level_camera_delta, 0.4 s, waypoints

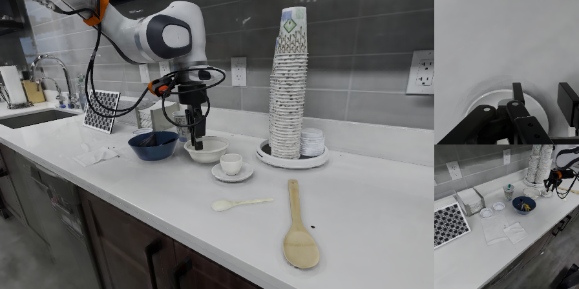R -69 235 653, 0 100 -4, -32 4 95, 36. Camera 339, -2 35 94, 100 5 0

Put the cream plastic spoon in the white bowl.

R613521360505522501501
